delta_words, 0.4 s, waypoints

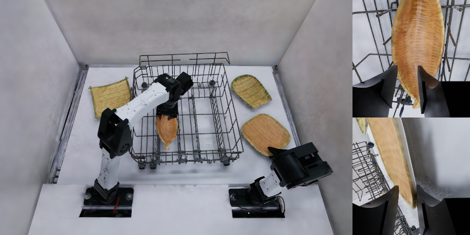R 444 918 389, -12 48 87, 6 87 -48, 26. L -46 807 509, -18 93 32, 98 19 -1, 32. Camera 952, 1 85 53, 100 -1 0

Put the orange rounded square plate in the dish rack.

R left 6 down 13 near 5 tipnear 1 ccw 1 close 26 L left 85 up 92 away 3 tipaway 9 ccw 22 tipright 8 open 1
